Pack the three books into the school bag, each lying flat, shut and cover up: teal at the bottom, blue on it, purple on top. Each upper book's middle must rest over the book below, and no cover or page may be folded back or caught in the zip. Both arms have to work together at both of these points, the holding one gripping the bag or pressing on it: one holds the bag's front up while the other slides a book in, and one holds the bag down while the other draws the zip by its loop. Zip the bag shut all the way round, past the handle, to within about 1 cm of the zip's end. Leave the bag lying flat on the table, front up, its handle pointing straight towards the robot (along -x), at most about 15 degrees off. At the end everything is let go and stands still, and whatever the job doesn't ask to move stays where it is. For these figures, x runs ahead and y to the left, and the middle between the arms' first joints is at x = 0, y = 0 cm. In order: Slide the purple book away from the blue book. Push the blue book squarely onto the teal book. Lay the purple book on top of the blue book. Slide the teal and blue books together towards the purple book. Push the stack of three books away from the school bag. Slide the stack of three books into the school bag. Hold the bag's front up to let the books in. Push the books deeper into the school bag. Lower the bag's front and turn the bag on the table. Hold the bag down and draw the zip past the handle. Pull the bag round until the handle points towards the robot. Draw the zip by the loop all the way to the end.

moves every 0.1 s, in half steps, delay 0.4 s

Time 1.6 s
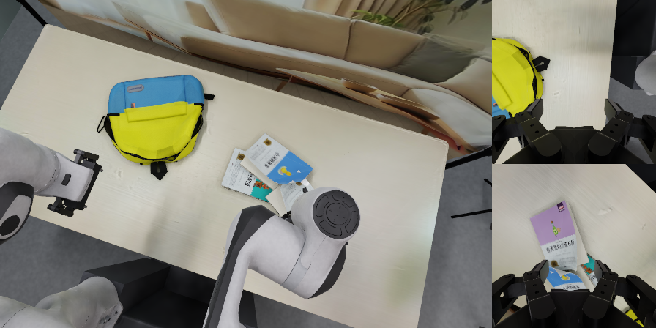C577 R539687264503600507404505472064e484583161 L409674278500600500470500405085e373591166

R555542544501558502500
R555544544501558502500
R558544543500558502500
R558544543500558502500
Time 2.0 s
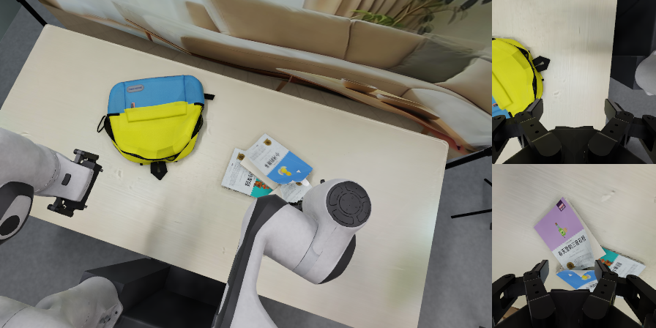C577 R546691269504600508400504500064e488582169 L409674278500600500470500405085e373591166

R560544543500558500500
R560544543500556500500
R560546541500556500500
R560546541500556500500
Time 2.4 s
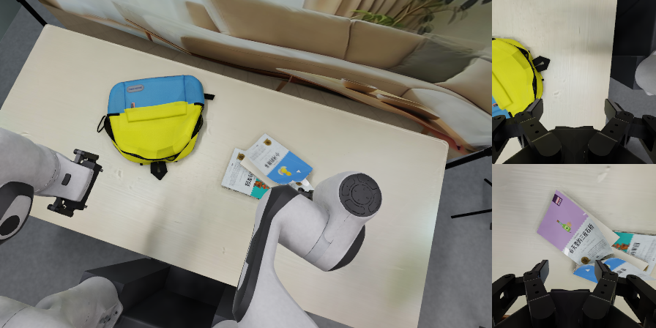C577 R553696274504600509404502529064e494582176 L409674278500600500470500405085e373591166

R560552541500556500500
R558556543500556500500
R550576541500542500500
R541592536498526500500
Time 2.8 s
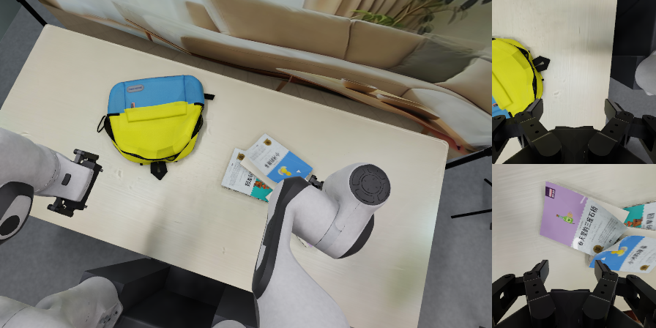C577 R560700278506599508417500555064e500584184 L409674278500600500470500405085e373591166

R533598533498514500500
R526594527498508500500
R523582524
R520568521
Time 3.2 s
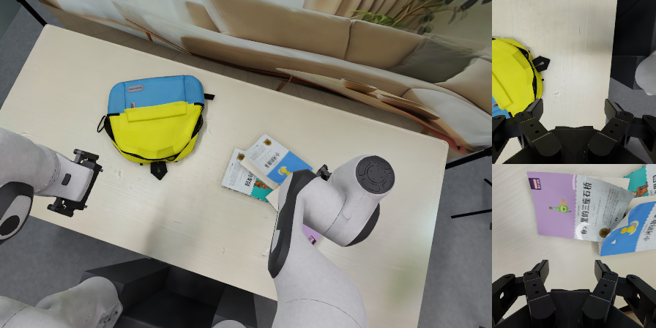C577 R566706283507599508433499574064e506587191 L409674278500600500470500405085e373591166

R516556518e517528549
R515548516e510524545
R510540517
R506536518
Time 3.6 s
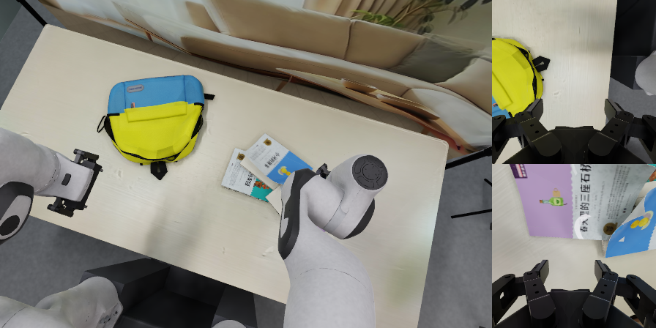C577 R568718286506600507436499577064e512591199 L409674278500600500470500405085e373591166

R506534516
R507534514
R507534514
R505530514e496518534
